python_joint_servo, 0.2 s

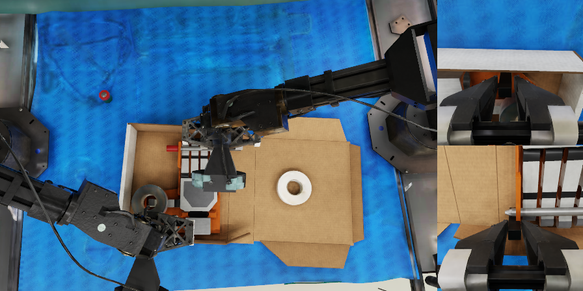R joints 2 24 3 0 63 -84, -10 -24 50, 0 0 -100, 8 100 0, 14. L joints -29 15 15 0 58 66, -189 112 52, -1 -2 -100, 8 100 -2, 14. Camera -170 -7 771, 20 -1 -98, -6 -100 0
right.servo_j([0.030, 0.420, 0.052, 0.008, 1.103, -1.469])
right.gripper.move(0.014)
left.servo_j([-0.498, 0.267, 0.262, -0.005, 1.019, 1.157])
left.gripper.move(0.014)

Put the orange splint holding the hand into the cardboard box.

right.servo_j([0.027, 0.427, 0.054, 0.011, 1.097, -1.460])
right.gripper.move(0.000)
left.servo_j([-0.496, 0.283, 0.272, 0.000, 1.017, 1.169])
left.gripper.move(0.000)
